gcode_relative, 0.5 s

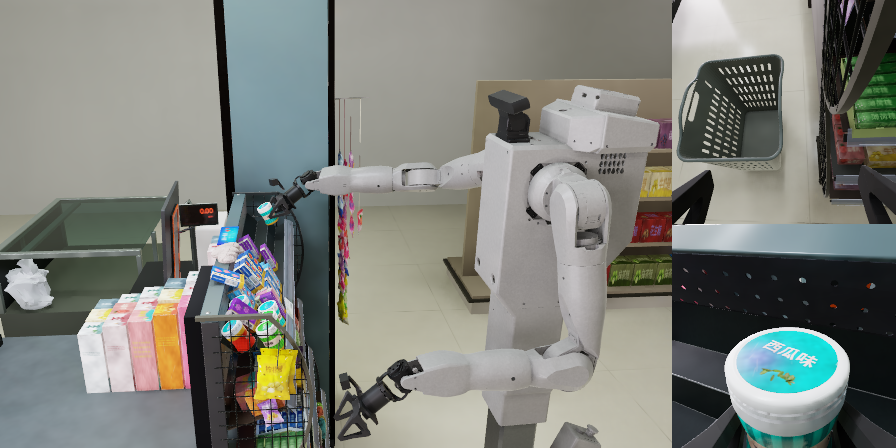R 758 -614 112, 79 34 -51, 30 -94 -17, 51. L 600 280 -161, 78 6 -62, -3 -99 -14, 89. Base. Camera 761 1516 846, -11 -93 -34, -99 12 0

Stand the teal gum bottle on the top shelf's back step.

T1 G91 G1 X1.8 Y1.8 Z2.7 A0.2 B-0.3 C0.2 S40.1
